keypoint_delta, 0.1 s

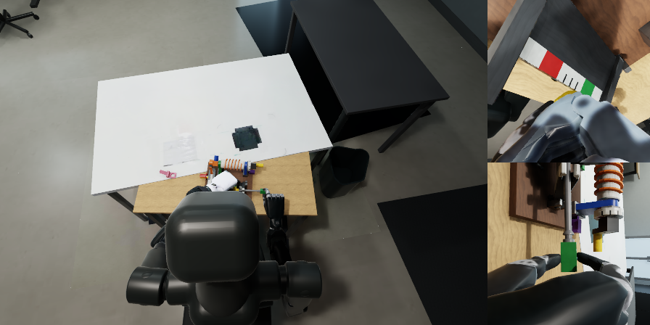R 108 1042 409, -40 45 80, 2 -86 50, 16, tips -22 109 163, -23 146 180, -27 98 112, -46 102 113, -63 103 107. L -25 1047 416, 49 85 -22, 69 -21 70, 29, tips 47 109 158, 49 162 162, 42 111 103, 62 113 95, 77 117 89. Camera 1125, 1 88 47, 100 -2 0

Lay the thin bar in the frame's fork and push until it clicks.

R486499501495486506493514490t500500500 L499499501482505479522493520i500500500r500500500
